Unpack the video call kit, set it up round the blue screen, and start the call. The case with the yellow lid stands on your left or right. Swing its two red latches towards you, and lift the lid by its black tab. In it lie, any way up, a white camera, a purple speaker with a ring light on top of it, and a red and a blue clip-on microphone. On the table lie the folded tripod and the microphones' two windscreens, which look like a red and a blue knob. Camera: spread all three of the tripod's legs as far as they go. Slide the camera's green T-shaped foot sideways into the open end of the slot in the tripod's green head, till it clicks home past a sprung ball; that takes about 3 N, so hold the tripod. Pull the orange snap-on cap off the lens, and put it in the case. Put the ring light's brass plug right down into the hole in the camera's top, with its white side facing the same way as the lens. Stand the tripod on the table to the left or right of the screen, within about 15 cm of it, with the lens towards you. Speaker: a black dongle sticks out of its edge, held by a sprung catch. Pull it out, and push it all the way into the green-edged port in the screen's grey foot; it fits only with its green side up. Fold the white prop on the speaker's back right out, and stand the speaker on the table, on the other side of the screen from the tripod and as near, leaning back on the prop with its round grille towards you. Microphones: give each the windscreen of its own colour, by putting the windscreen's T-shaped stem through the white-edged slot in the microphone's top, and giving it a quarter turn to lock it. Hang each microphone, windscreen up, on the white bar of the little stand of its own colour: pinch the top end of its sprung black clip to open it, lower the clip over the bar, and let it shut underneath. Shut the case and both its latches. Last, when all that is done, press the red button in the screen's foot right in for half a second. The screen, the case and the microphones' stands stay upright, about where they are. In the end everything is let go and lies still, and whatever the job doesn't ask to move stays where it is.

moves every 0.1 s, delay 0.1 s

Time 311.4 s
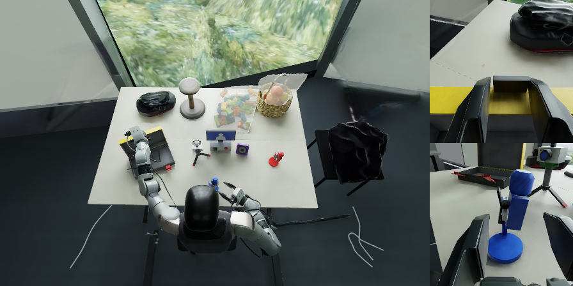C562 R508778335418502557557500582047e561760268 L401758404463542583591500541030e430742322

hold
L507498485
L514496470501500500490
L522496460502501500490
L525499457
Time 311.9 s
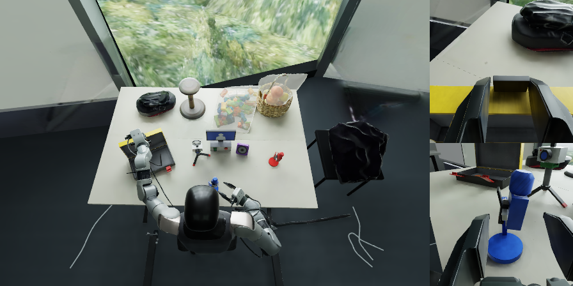C562 R508778335418502557557500582047e561760268 L403757398461539583591500542030e427748317

L525505457501502500490
L524511458501502500490
L522519460
L521526462500502500490
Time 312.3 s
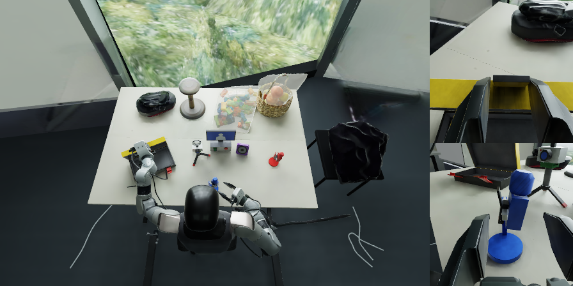C562 R508778335418502557557500582047e561760268 L410758383460535585590499543030e425759305

L519534465
L518539467499502500490
L515545472
L513549474498501500490
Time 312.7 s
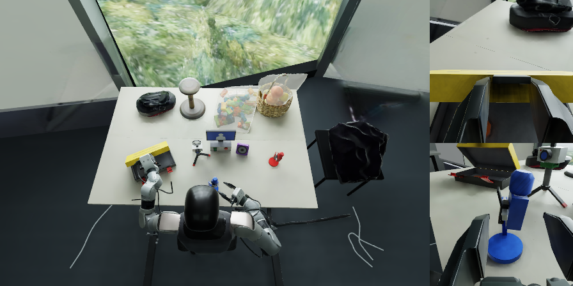C562 R508778335418502557557500582047e561760268 L416765372460530587591499542030e428767292

L509549480
L506540486500500501490
L504533491
L504535492
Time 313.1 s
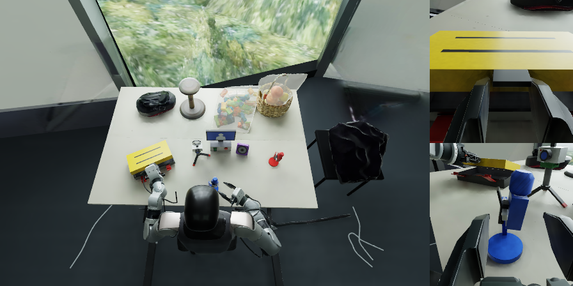C562 R508778335418502557557500582047e561760268 L419780365460531586591499542030e432772280

L503525494
L502517496
L502511496
L502510497
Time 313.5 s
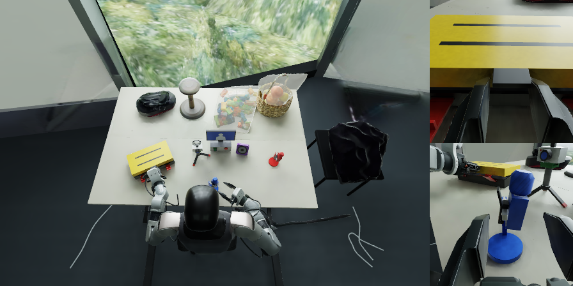C562 R508778335418502557557500582047e561760268 L419785364459530586590500543030e435773278

L502509497
L502509497
L502508497
L501505498
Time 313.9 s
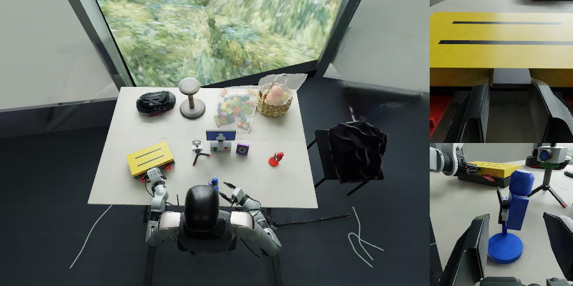C562 R508778335418502557557500582047e561760268 L419786364460531586591500542030e435773278

L501503499
hold
hold
hold
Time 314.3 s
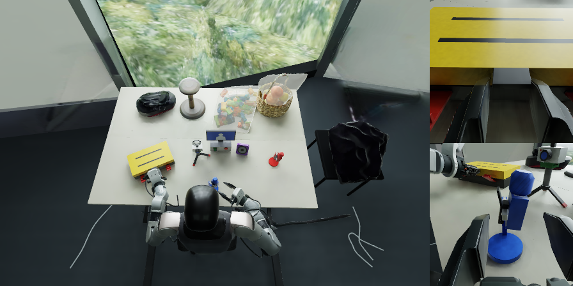C562 R508778335418502557557500582047e561760268 L419787363460532586591500542030e435773277

hold
hold
L500499500501500500514
L500500500501500500511
L499497500502500500507
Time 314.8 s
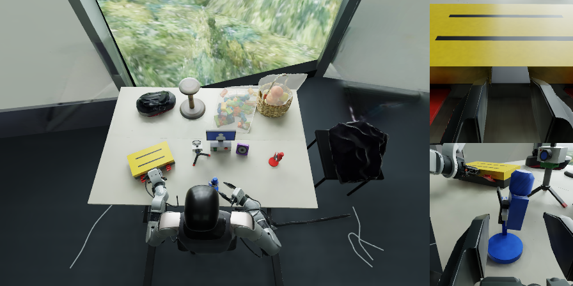C562 R508778335418502557557500582047e561760268 L420788363462534586591500540036e435773277

L496496500
L497497500
L497496501
L498498500
